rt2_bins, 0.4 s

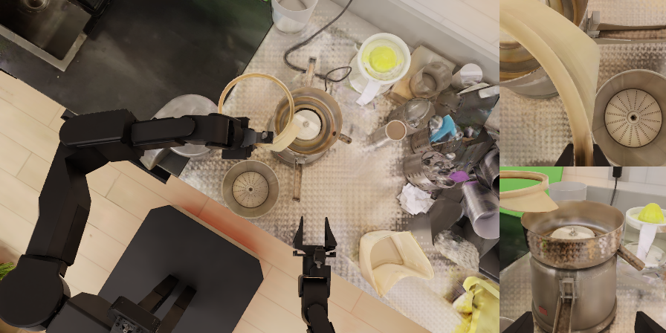R 432 -237 271, 87 48 -13, 48 -87 0, 59. L 519 -1 291, 21 -47 -86, -90 -44 2, 11. Camera 386 -72 1392, 7 4 -100, 52 -86 0

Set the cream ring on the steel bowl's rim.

0 128 128 128 128 128 128 103 141 92 127 130 129 132 255
